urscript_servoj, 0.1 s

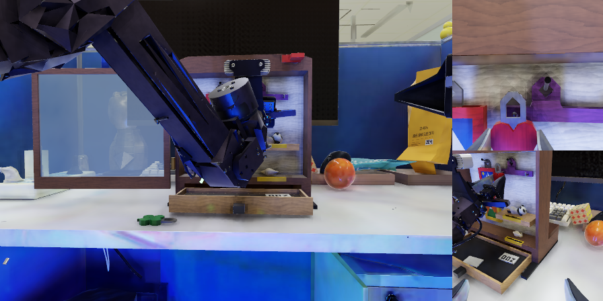R joints -14 69 10 61 -42 1, 325 -261 176, 89 47 -1, 47 -89 0, 67. L joints -42 155 112 77 -31 21, 561 -64 205, 89 -7 45, -8 -100 1, 31. Camera -39 -17 124, 100 0 -3, 0 -100 0
servoj([-0.2394, 1.2017, 0.1818, 1.0604, -0.7407, 0.0195]) # right
rq_move(61) # right
servoj([-0.7399, 2.7115, 1.9622, 1.3512, -0.5456, 0.3582]) # left
rq_move(165) # left

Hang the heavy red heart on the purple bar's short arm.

rq_move(59) # right
servoj([-0.7375, 2.7252, 1.9657, 1.3497, -0.5452, 0.3496]) # left
rq_move(255) # left
